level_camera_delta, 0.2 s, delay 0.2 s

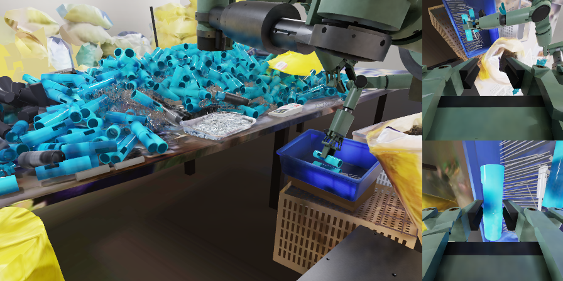R 489 489 1115, -37 89 -25, 73 45 51, 32. L 450 160 964, 57 76 30, 67 -65 35, 44. Camera 329, 0 35 94, 100 0 0

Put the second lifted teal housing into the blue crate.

R525578529516488478468 L502505498500501501499
